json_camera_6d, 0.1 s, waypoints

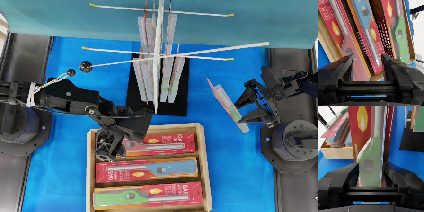R 244 28 796, -83 47 31, -25 -80 54, 36. L -92 117 730, 29 61 74, -27 79 -55, 50. Camera 916, 1 -27 -96
{"right": {"position": [0.244, 0.028, 0.796], "rotation": [-0.499, -0.371, -0.783, -0.255, -0.801, 0.542], "gripper": 0.036}, "left": {"position": [-0.092, 0.117, 0.730], "rotation": [0.917, 0.045, -0.396, -0.274, 0.791, -0.546], "gripper": 0.050}}

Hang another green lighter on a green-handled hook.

{"right": {"position": [0.251, 0.023, 0.798], "rotation": [-0.359, -0.463, -0.810, -0.187, -0.815, 0.549], "gripper": 0.000}, "left": {"position": [-0.084, 0.157, 0.709], "rotation": [0.941, 0.061, -0.333, -0.238, 0.819, -0.522], "gripper": 0.050}}
